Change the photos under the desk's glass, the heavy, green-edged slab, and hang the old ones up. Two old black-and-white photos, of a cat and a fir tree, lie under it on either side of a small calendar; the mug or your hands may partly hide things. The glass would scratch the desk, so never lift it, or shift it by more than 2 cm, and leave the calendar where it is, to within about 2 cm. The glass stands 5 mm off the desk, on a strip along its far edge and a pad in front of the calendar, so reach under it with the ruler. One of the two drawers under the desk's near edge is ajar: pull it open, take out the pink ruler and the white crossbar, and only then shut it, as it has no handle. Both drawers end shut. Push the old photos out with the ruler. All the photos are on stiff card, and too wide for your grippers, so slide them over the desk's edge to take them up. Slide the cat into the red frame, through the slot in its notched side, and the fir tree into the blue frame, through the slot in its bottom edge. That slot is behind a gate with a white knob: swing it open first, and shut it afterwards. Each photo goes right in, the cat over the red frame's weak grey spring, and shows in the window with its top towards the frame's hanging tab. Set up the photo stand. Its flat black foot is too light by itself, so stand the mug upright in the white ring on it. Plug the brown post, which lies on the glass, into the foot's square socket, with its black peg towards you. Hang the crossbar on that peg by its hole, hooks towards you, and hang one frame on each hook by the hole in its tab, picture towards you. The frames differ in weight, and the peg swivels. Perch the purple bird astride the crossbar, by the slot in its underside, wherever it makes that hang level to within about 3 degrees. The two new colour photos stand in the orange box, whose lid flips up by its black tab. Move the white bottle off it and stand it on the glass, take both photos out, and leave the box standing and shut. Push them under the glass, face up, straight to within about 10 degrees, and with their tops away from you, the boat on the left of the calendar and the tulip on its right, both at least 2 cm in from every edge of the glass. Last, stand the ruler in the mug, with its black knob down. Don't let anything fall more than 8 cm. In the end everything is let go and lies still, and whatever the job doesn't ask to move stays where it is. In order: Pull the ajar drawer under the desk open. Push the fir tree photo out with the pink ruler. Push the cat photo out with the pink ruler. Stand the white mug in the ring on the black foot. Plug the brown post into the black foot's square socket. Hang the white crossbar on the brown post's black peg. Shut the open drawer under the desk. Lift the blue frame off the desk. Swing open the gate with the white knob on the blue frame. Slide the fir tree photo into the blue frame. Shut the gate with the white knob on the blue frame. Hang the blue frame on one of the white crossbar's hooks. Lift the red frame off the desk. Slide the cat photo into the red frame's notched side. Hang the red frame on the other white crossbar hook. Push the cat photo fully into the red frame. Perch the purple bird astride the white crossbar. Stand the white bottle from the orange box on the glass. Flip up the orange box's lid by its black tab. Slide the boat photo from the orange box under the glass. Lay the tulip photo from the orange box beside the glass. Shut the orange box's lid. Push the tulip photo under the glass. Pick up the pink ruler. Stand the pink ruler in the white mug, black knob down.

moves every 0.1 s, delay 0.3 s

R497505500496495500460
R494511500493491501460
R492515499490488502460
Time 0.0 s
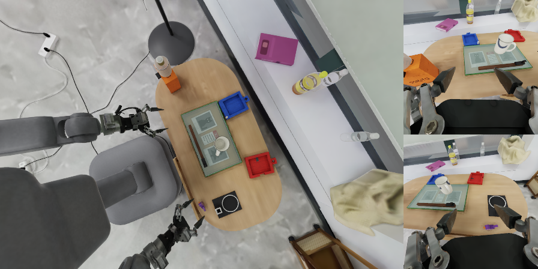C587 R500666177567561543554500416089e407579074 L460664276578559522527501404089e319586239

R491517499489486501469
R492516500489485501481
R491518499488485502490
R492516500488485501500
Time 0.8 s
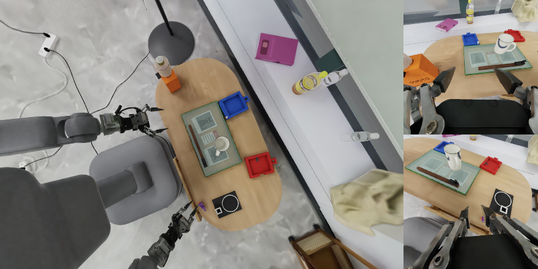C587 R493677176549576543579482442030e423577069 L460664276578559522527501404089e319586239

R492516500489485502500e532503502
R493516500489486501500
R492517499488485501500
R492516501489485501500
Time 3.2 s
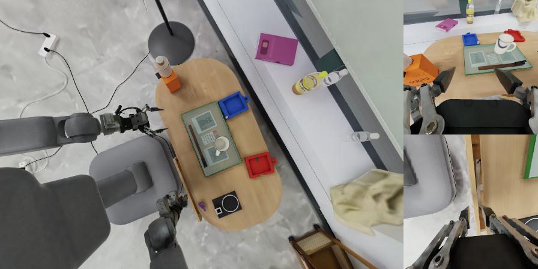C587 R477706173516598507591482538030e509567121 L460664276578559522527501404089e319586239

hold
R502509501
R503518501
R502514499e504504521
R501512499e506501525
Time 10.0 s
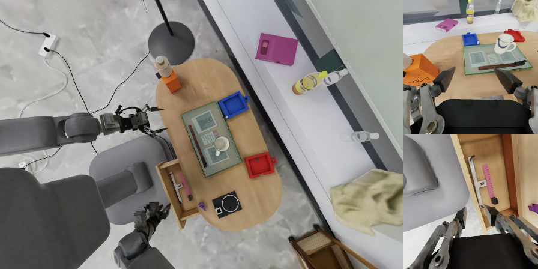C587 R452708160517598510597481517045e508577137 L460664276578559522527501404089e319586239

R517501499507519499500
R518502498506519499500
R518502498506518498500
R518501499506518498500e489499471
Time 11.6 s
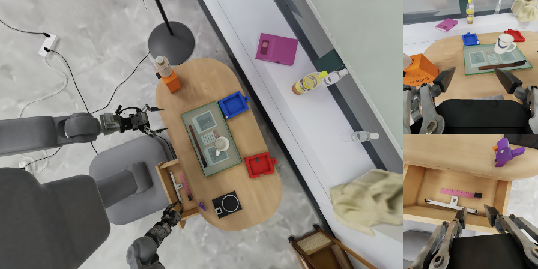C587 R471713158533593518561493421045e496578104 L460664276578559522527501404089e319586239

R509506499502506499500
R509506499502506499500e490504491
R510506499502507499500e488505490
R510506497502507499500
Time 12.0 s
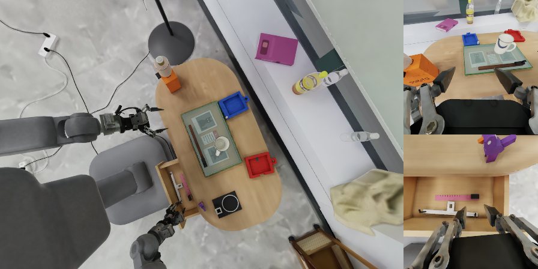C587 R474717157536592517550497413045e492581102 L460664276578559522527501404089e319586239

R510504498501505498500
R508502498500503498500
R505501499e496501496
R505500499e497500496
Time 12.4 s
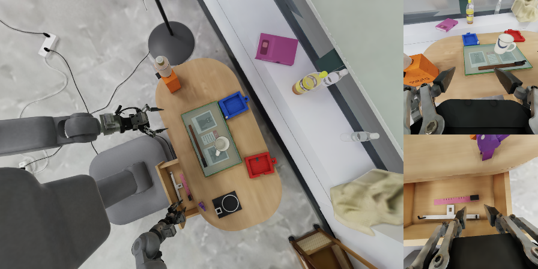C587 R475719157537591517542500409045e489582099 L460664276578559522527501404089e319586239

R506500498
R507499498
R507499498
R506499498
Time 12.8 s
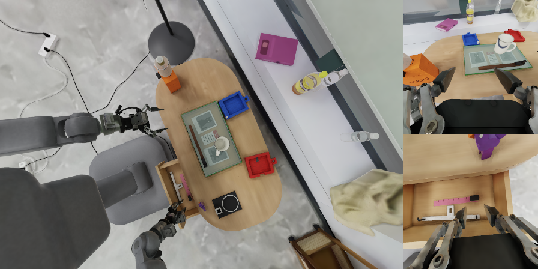C587 R475720157538591517541500409045e488583099 L460664276578559522527501404089e319586239

R506499498
R506499499
R506499499
R506499499
R506499499
R506499499
R505500499
R504500500
R503500500
R502500500
R502500500
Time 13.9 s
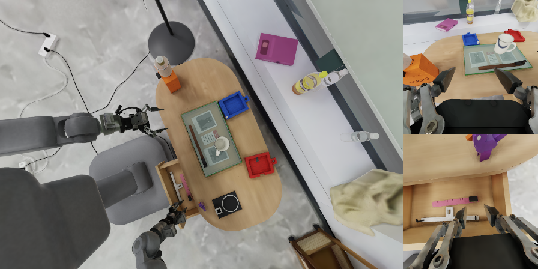C587 R476720157538591516541499409045e488583099 L460664276578559522527501404089e319586239

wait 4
R504508502
R507515503
R507519504
R505520503e491512502
R505519503e489511500
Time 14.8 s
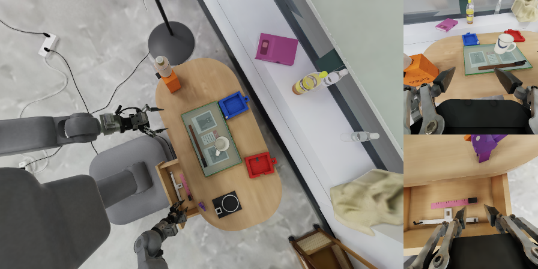C587 R478721157539591516540499408045e488584099 L460664276578559522527501404089e319586239

R504516502
R502513502
R500508501
R499507500
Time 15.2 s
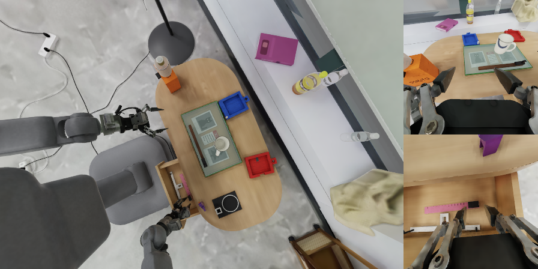C587 R481729159539590516540499409045e485588101 L460664276578559522527501404089e319586239

R499507501
R500508502e494505499
R500508502e493505498
R500508500
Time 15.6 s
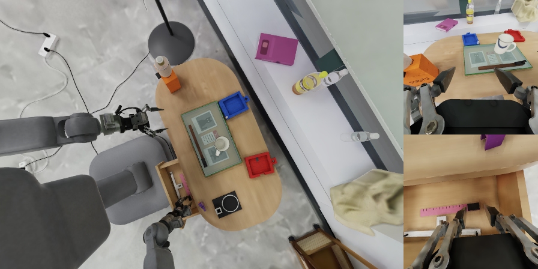C587 R483732159539590516540499408045e484590102 L460664276578559522527501404089e319586239

R499507501
R498504501
R497501501
R497501500
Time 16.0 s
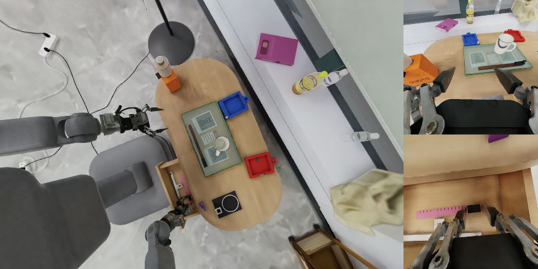C587 R484735160539590516540499409045e483592103 L460664276578559522527501404089e319586239

R497501500
R497501500
R497501500
R497501500
R498500500
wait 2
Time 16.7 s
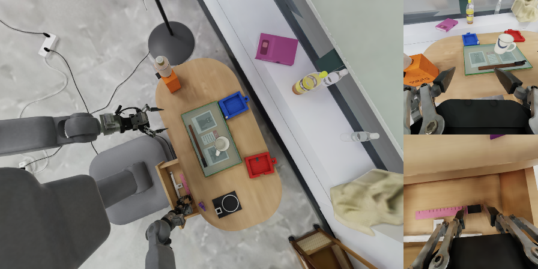C587 R484735160539591516540499409045e483592103 L460664276578559522527501404089e319586239

hold
R499500500500500500460
R499500500500500500460
R499500500500500500465
R499500500500500500471
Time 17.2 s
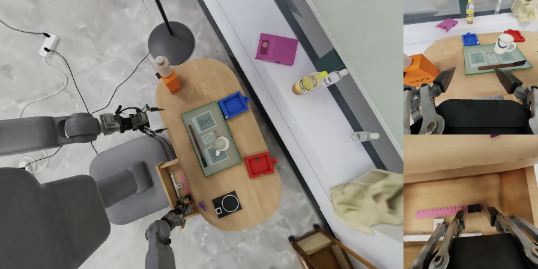C587 R484735160539591516540499409040e482592103 L460664276578559522527501404089e319586239

R499500500500500500471
R499500500500500500471
hold
hold
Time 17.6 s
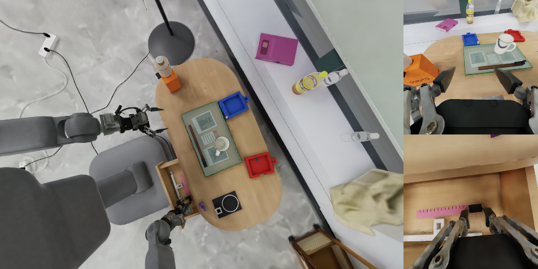C587 R483735160539591516540499409030e483591102 L460664276578559522527501404089e319586239

R500483500
R500466500
R502451501
R502444501
R502441502e499464468
R503442503e495465468
R515446505
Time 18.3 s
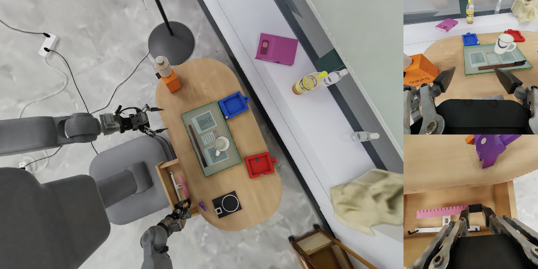C587 R483721159539591516540498409030e485584096 L460664276578559522527501404089e319586239

R527449508
R543456510
R550463512
R550478512502501499490
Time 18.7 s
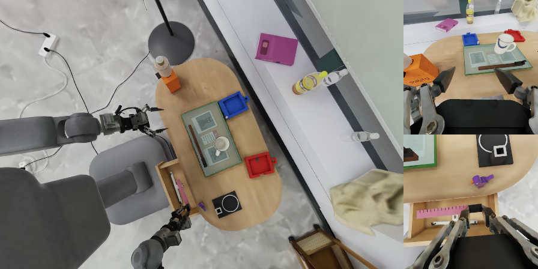C587 R485700160538591516541499409030e485571086 L460664276578559522527501404089e319586239

R546489511e501494498
R543496507e501500501
R528497504
R527499505
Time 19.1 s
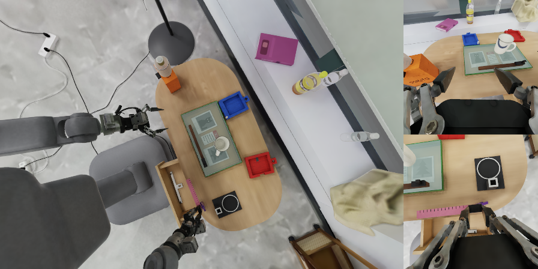C587 R501688164537591517541500409030e486561083 L460664276578559522527501404089e319586239

R532500508
R543499509500501498490
R530498506
R528499506
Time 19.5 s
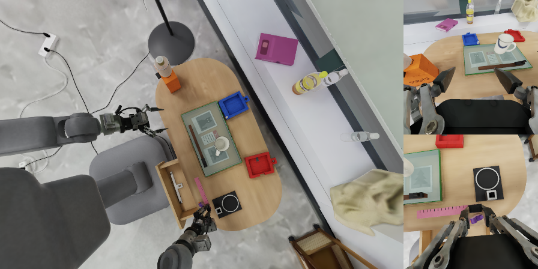C587 R512688166537591516540500408030e487561083 L460664276578559522527501404089e319586239

R532500507
R542498508
R529498506e502506504
R528499505e502507505
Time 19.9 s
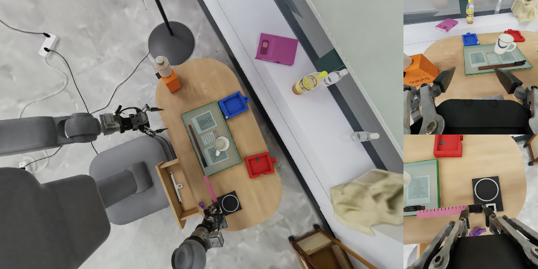C587 R524689169538591516540500408030e490562086 L460664276578559522527501404089e319586239

R531501507
R540500508500502499490
R529498506
R528500506
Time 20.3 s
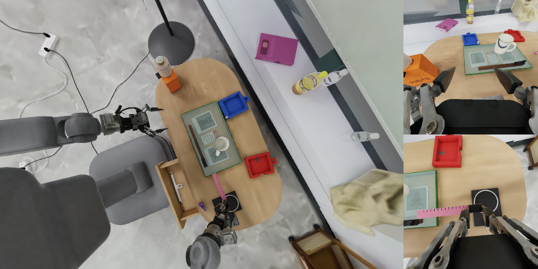C587 R535689172538591516540499408030e491564089 L460664276578559522527501404089e319586239

R532505506
R541504507
R527501504
R524508504e503511511
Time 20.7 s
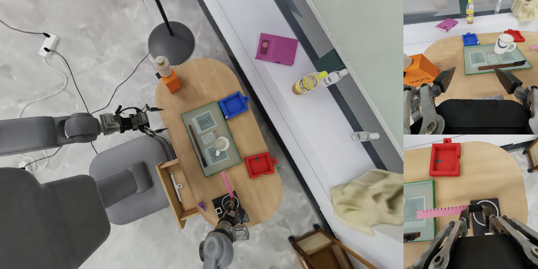C587 R547690174538591515539499408030e494566093 L460664276578559522527501404089e319586239

R524517505e503516515
R525519504
R520516502
R516513502
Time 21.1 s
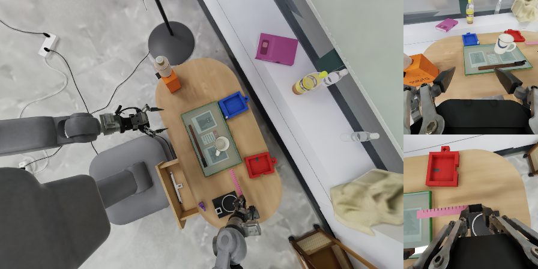C587 R558693177539591516539499408030e497569099 L460664276578559522527501404089e319586239

R512511501
R509510500
R507508500
R506507500
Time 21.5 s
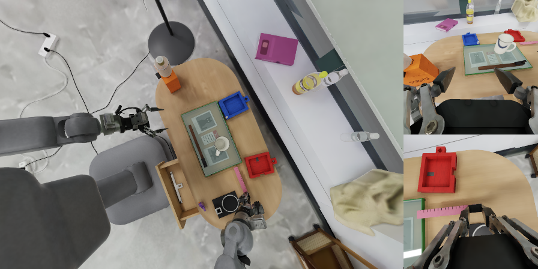C587 R565699179539591516538499408030e499574105 L460664276578559522527501404089e319586239

R506506500
R506506500
R505506500
R504505500
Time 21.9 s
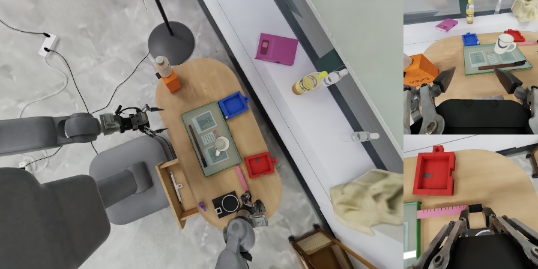C587 R567702179539591516538499408030e499576108 L460664276578559522527501404089e319586239

R503503500
R502501500
hold
hold
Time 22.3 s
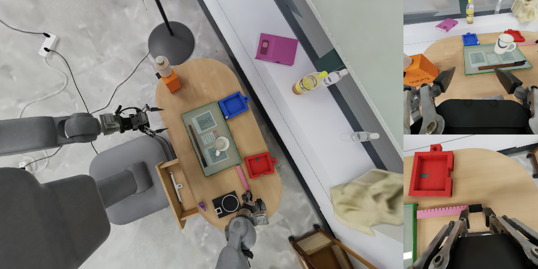C587 R569704179539591516538499408030e500577110 L460664276578559522527501404089e319586239

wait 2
R500503500500501501490
R500507499499500502490
R500509500
R500509500498500502490
R498506502
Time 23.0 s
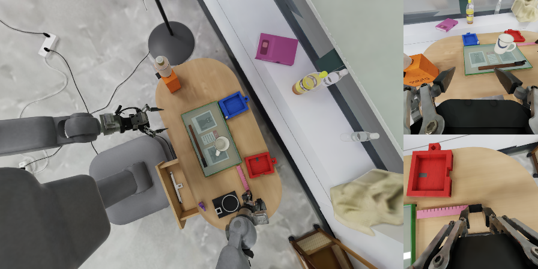C587 R569706179539591515538499408030e500577111 L460664276578559522527501404089e319586239

R498502506
R498501505
R497500506
R497500506
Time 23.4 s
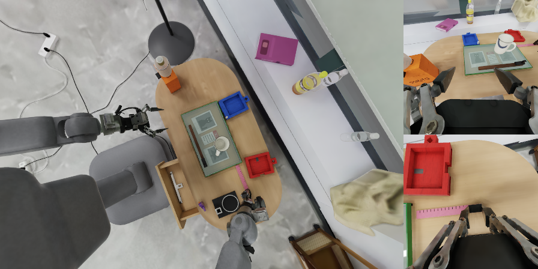C587 R569708180537592514538498408030e500579113 L460664276578559522527501404089e319586239

R497501506
R498501504
R498500501
hold
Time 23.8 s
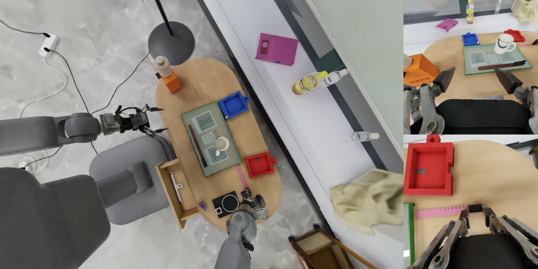C587 R568708182537592513538498408030e500579114 L460664276578559522527501404089e319586239

hold
hold
hold
R496501508501501500490
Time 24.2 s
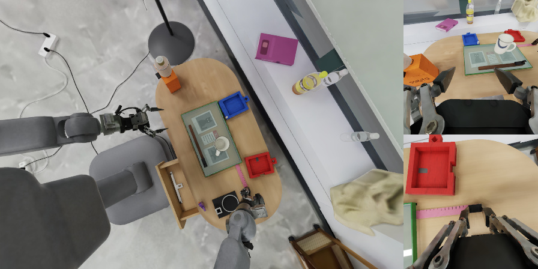C587 R568708183536592514539498408030e501580115 L460664276578559522527501404089e319586239

R493502518502501501490
R488502528
R486502532
R484501533
R500500500500500500490
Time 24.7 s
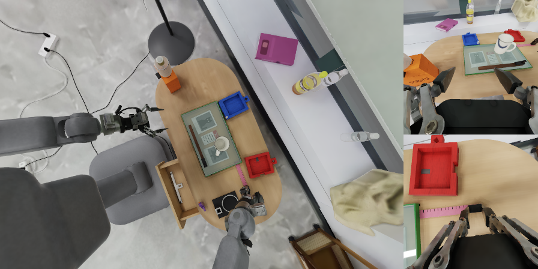C587 R567708186537592514537499407030e501580116 L460664276578559522527501404089e319586239

R500500500500500500490
R505500488
hold
hold
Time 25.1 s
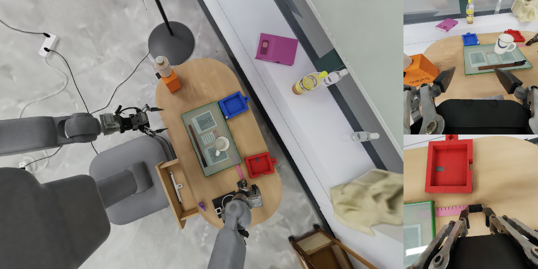C587 R564708192536592515537500407030e501582119 L460664276578559522527501404089e319586239

R500500499
R501499497
R497501505501499500490
R493502514502498501490
R489502524502498501490
R487501529
R485501533
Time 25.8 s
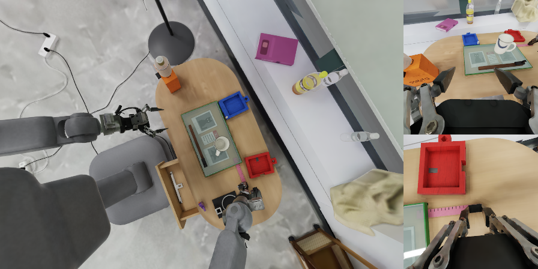C587 R564708191537592514537499407030e501582119 L460664276578559522527501404089e319586239

R484501533
R485501530
R486501529
R484501516e493510504
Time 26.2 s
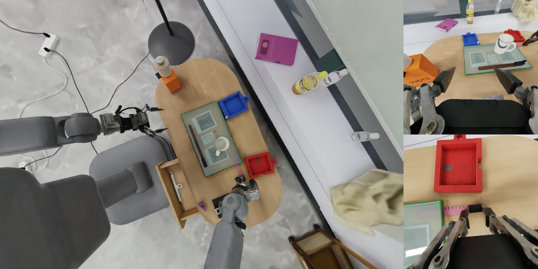C587 R560708201536592515538500407030e501584124 L460664276578559522527501404089e319586239

R482501503500499500490e492508494
R480502492
R479501490499500500490
R474501489
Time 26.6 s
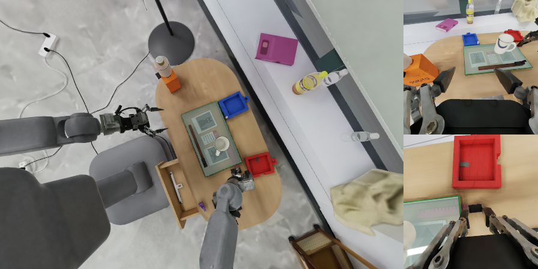C587 R554708210536592516538500408030e500587127 L460664276578559522527501404089e319586239

R470502489
R469502488
R468502487
R467501486
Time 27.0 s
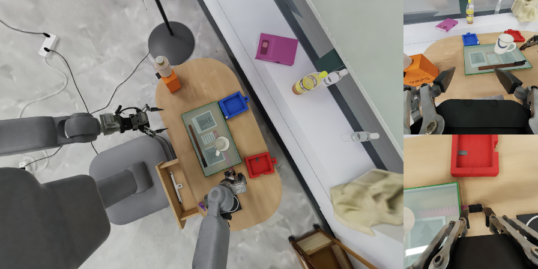C587 R546708206537592515538499408030e497588122 L460664276578559522527501404089e319586239

R467502486e486505481
R468502487e485506482
R467502487
R467502487
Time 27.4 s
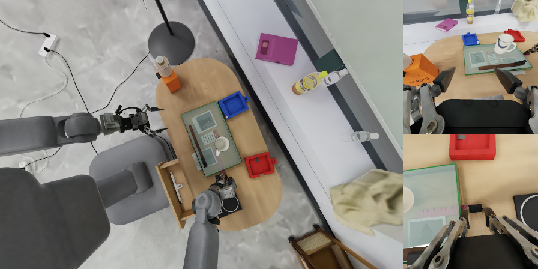C587 R534708201537592515538499408030e494588115 L460664276578559522527501404089e319586239

R467502486
R479502491
R481502492
R480502491
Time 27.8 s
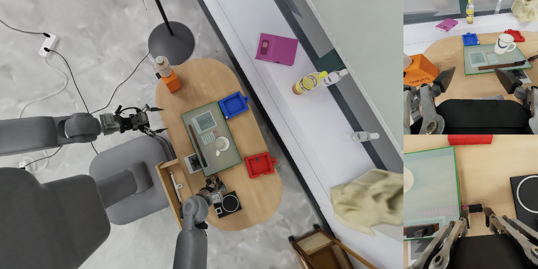C587 R522708196537592515538499408030e490589109 L460664276578559522527501404089e319586239

R478502491
R486502493
R488502494
R489502494
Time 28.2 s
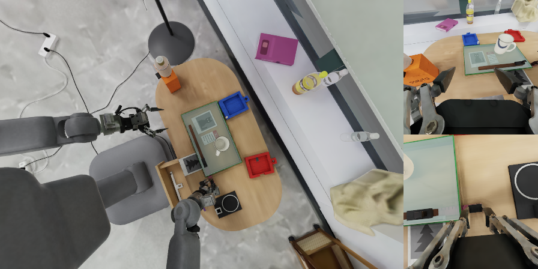C587 R515708194537592515538500408030e488589106 L460664276578559522527501404089e319586239

R488502494e492503494
R490502494e492503494
R490502494
R491502494
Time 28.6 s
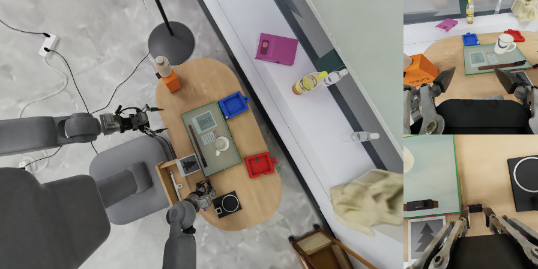C587 R511708192537592515539500408030e486589104 L460664276578559522527501404089e319586239

R490502494
R492502495
R495502497
R497502497
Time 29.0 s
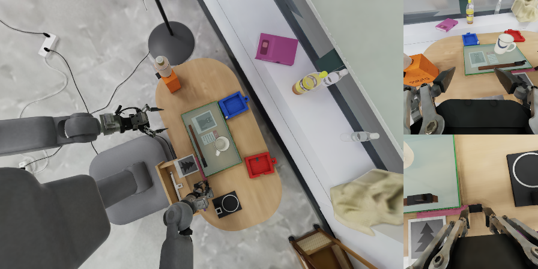C587 R508708191537592515538500408030e484590102 L460664276578559522527501404089e319586239

R498502497
R498502497
R498502497
R498502498
R498502498
R498502498
R498502498
R498498498
R497493498
R498480498
R500468502
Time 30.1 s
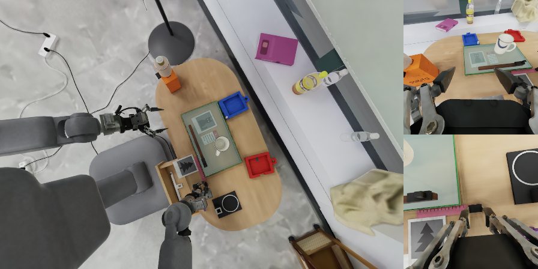C587 R507708190537592515538500408030e484590102 L460664276578559522527501404089e319586239

R497473518501496499490
R491482532502492499490
R491490528502494499490
R490495526501494499490e498512512
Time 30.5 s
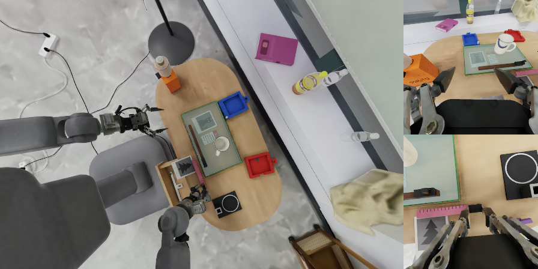C587 R505702189535593513539498408030e485587099 L460664276578559522527501404089e319586239

R488499531500492499490e497515516
R484500537501492500490
R492499524501495500490
R493499523501495499490
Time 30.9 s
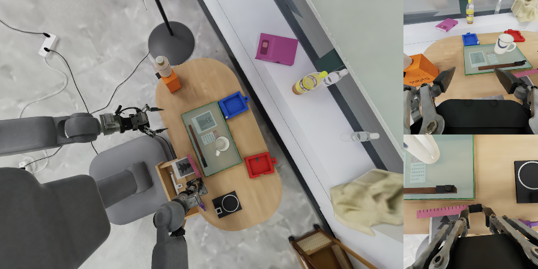C587 R499699199534592518549498413030e485590103 L460664276578559522527501404089e319586239

R491500529501493499490
R485500537501491500490
R493498524501495499490
R494498524501495499490e497510514
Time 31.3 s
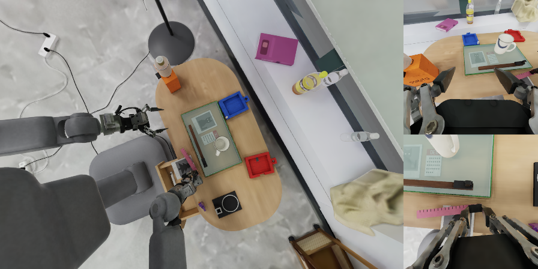C587 R493700209532592521557499418030e485595110 L460664276578559522527501404089e319586239

R490500529501493499490
R484500537501492500490
R491499524501495500490
R494498524501495499490
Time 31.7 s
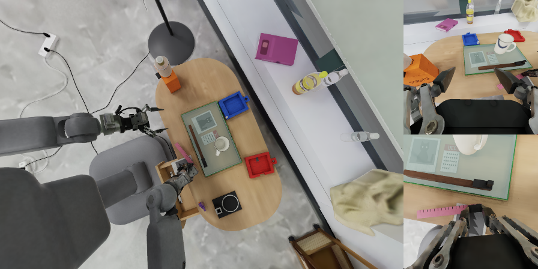C587 R488701219530592524565499424030e485599117 L460664276578559522527501404089e319586239

R491500529501493499490
R486499536501492500490
R493498524501495499490
R496500520501496499490
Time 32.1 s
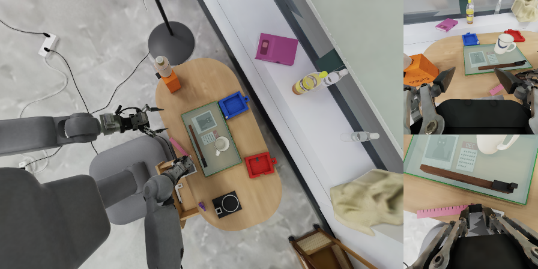C587 R482702228527592527571499430030e484602124 L460664276578559522527501404089e319586239

R495504519501496499490
R494503520501496499490
R496502516501496500490
R498500513
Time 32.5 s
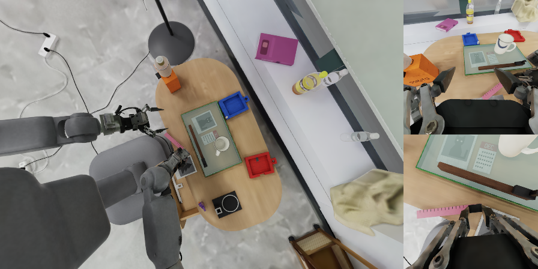C587 R477703237525592529577499436030e484604132 L460664276578559522527501404089e319586239

R503502508
R503504506
R503506504
R502505504e504498506
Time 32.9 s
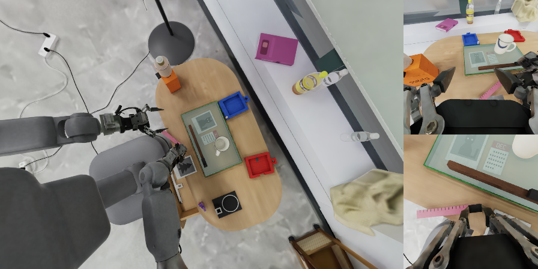C587 R474705242523592530580500439030e484605136 L460664276578559522527501404089e319586239

R501505503e504498506
R504503504
R504500504
R503500503
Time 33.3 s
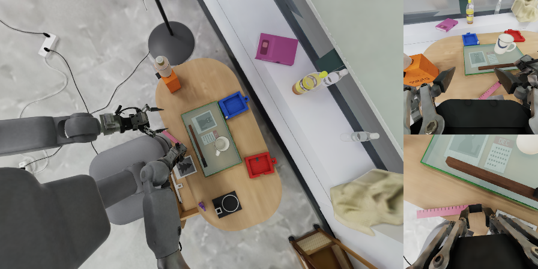C587 R474708242523592530579500439030e484605138 L460664276578559522527501404089e319586239

R503499502
R503499502
R503499502
R503499501
R503499501
R503499501
R503499501
R503499501
R502500501
R502500501
hold
